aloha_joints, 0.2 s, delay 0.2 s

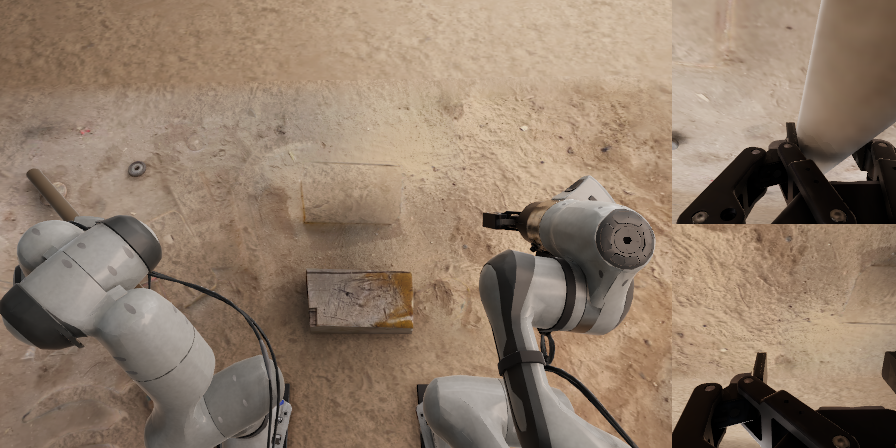R joints -5 -63 -8 -160 -4 126 -6, 349 -315 405, 48 -1 -87, 2 100 0, 87. L joints 29 29 27 -134 38 203 -38, 415 724 88, 40 45 -80, -75 66 0, 44. Camera 0 10 1162, 41 3 -91, 1 -100 -3
[0.512, 0.514, 0.478, -2.347, 0.655, 3.541, -0.660, 0.50, -0.081, -1.100, -0.132, -2.796, -0.062, 2.197, -0.103, 0.99]

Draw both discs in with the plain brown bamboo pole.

[0.426, 0.429, 0.560, -2.520, 0.633, 3.555, -0.615, 0.03, -0.081, -1.100, -0.132, -2.796, -0.062, 2.197, -0.103, 1.00]
